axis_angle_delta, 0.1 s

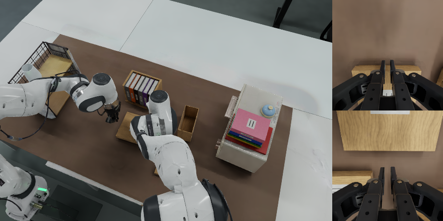R 470 -122 73, 0 1 -100, 100 7 0, 12. L 460 130 68, 0 0 -100, 100 7 0, 11. Camera 5 -341 1189, 46 19 -87, 38 -93 0

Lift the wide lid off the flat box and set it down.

right position: 0.4 0.1 -0.3; rotation: -0.61 -0.63 -0.48 0.6; gripper: 1.2
left position: 0.0 0.0 0.1; rotation: 0.07 0.05 -1.00 0.1; gripper: 1.2
